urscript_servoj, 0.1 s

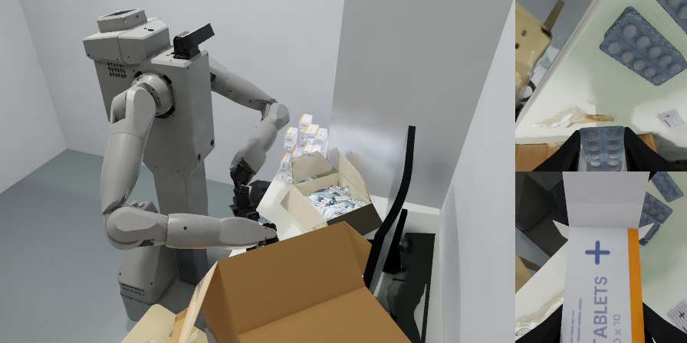R joints -31 -57 52 93 -8 17 87, 442 -235 96, -41 49 -77, 76 65 1, 51. L joints 55 22 -96 -110 -77 -43 57, 377 -154 89, 25 -30 -92, 79 61 1, 35. Camera 818 -1210 1134, -29 77 -56, 94 35 0
servoj([-0.5381, -0.9872, 0.9029, 1.6237, -0.1406, 0.2962, 1.5098]) # right
rq_move(109) # right
servoj([0.9654, 0.3925, -1.6734, -1.9143, -1.3370, -0.7469, 0.9938]) # left
rq_move(156) # left

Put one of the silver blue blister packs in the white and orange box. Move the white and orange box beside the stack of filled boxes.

rq_move(120) # right
servoj([0.9717, 0.3574, -1.6652, -1.8666, -1.3301, -0.7550, 0.9744]) # left
rq_move(166) # left
